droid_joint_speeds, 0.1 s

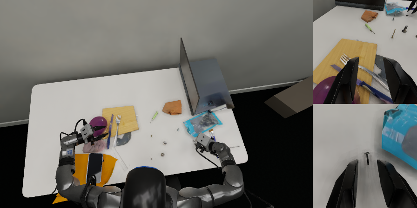R joints -37 -75 62 23 48 -11 42, 265 -242 28, 33 52 -79, 87 -48 5, 25. L joints -25 79 -27 30 -63 -15 -70, 286 235 134, 44 -82 -38, -88 -47 0, 34. Camera 77 -13 1020, 38 0 -93, 3 -100 1

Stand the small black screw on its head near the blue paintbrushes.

[0.01, 0.03, -0.01, 0.01, -0.01, -0.01, 0.00, 0.69, 0.00, 0.00, 0.00, 0.00, 0.00, 0.00, 0.00, 0.58]
